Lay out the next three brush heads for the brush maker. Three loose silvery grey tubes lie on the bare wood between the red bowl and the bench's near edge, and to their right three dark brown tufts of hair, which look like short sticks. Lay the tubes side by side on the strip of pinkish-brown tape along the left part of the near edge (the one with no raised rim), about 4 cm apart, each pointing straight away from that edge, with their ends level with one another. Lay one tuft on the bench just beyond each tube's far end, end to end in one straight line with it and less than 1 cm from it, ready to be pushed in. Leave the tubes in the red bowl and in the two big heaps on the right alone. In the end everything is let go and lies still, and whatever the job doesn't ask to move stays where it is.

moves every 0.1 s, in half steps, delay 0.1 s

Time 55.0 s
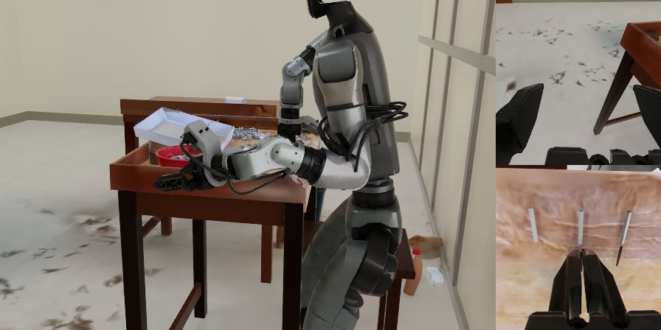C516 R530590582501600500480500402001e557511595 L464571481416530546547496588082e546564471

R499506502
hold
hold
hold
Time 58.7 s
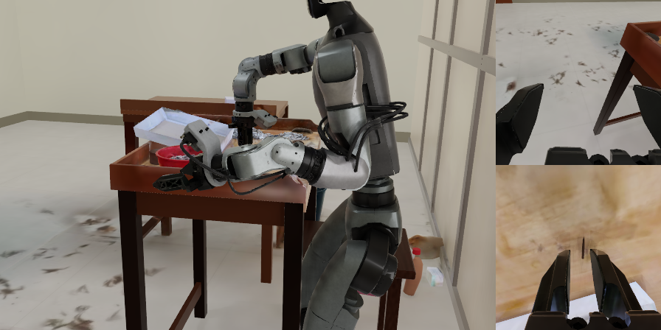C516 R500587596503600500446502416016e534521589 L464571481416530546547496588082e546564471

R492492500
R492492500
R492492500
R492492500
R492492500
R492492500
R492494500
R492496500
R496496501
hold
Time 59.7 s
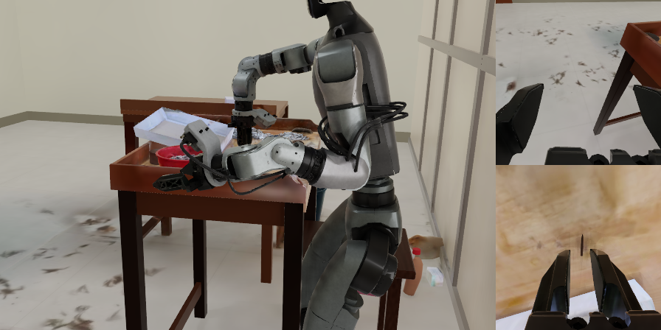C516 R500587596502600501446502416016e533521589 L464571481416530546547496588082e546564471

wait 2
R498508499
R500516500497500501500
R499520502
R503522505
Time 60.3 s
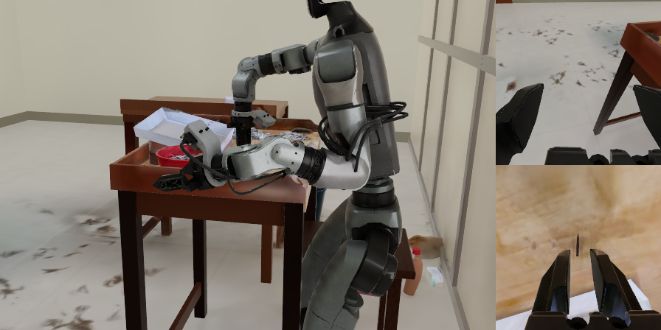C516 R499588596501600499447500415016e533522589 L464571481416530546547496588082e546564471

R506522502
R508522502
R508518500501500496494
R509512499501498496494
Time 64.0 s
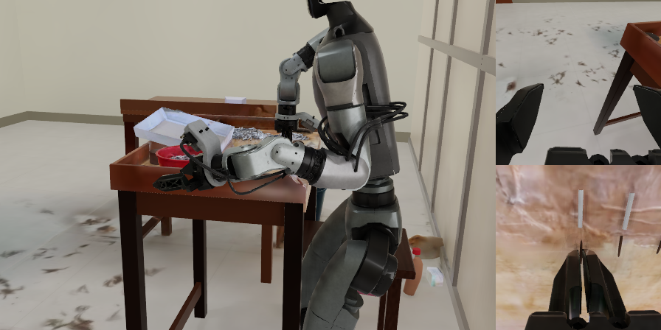C516 R528589592501600500479500402001e557510595 L464571481416530546547496588082e546564471

R508514500
R506512500
R506508502
R506506502
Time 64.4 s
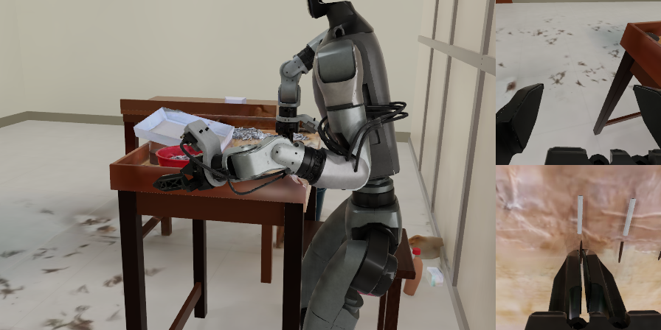C516 R529590592501600500480500402001e557511595 L464571481416530546547496588082e546564471

R506504502
R506504502
R506504502
R506504502
R506504500
R506504500
R504502499
hold
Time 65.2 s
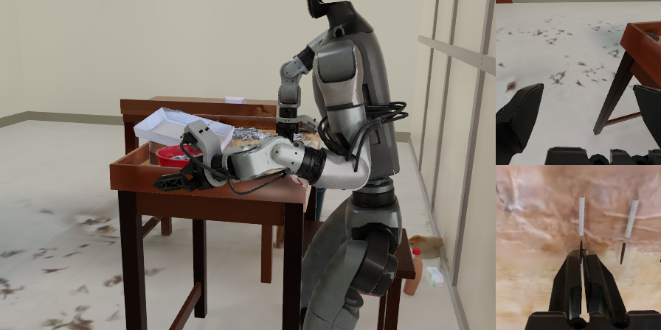C516 R529591592501600500479500402001e557511595 L464571481416530546547496588082e546564471

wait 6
R502502501
R500502500
R500502500500498500509
R500502500500498500509
R500500500500498500513
R501500504503498499509
R501496503503500499505
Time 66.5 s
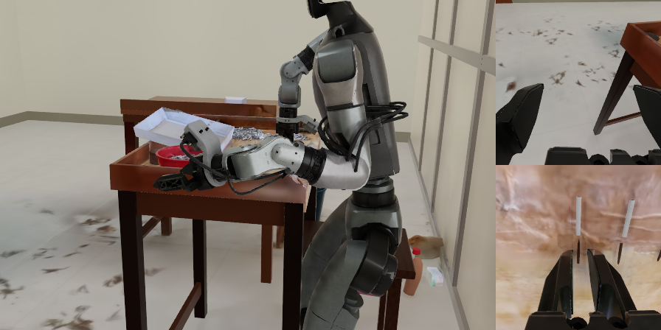C516 R529591592501600499480499402013e557511595 L464571481416530546547496588082e546564471

R501492503
R500482500
R498476499
R492446491499500502514
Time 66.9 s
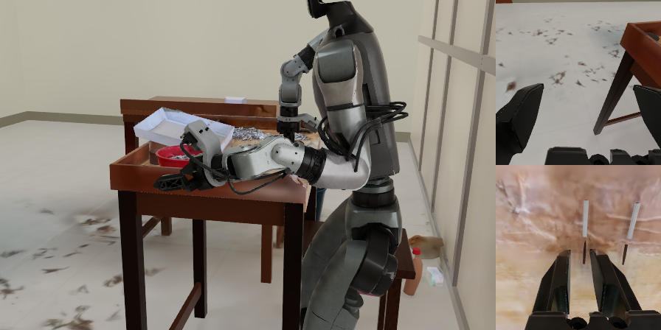C516 R530589593502600501479501402016e558509594 L464571481416530546547496588082e546564471

R485418487499498504514
R482424476497498501528
R480446464496498501521
R484470470496500501511
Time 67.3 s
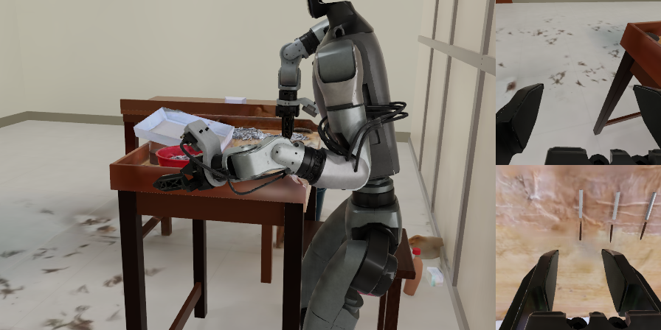C516 R529578592502600501480502402043e559503593 L464571481416530546547496588082e546564471

R488482479
R492490491
R491492495
R493494496
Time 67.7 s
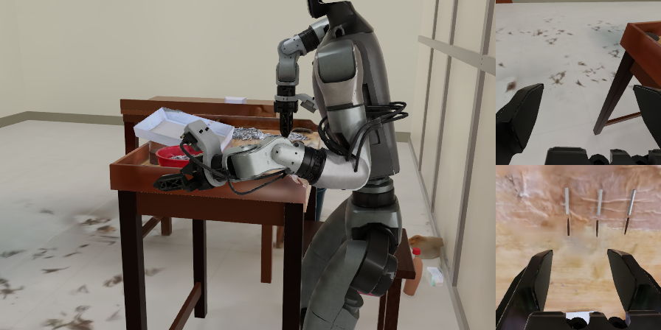C516 R528576589502600500479501402049e559502593 L464571481416530546547496588082e546564471

R492494498
R492494498
R492494500
R492494500
R492494498
R492494498
R492494498
R492494500
R492494500
R492494500
R492494500
R492494500
R492494500
R492494500
R490494499
R492494500
R494496498
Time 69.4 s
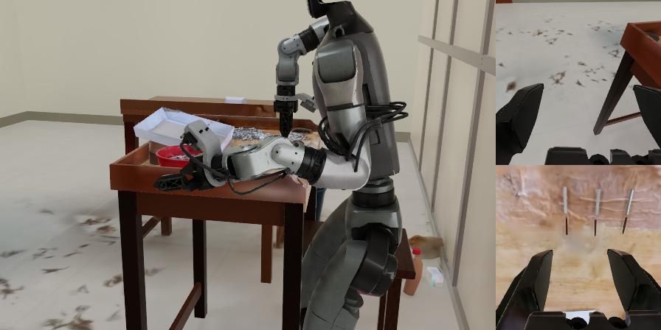C516 R527575588502600500480500402049e559502593 L464571481416530546547496588082e546564471

R494498498
R496498499
R496498499
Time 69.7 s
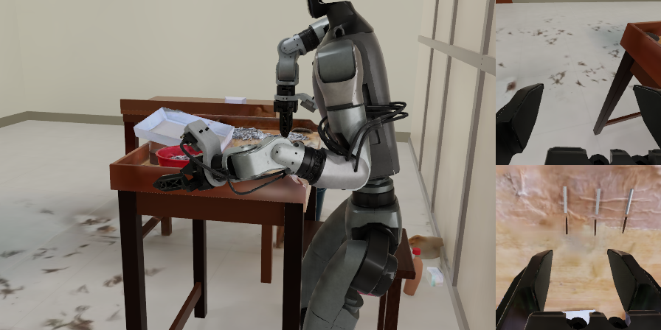C516 R527575588502600500480500402049e559502593 L464571481416530546547496588082e546564471

done
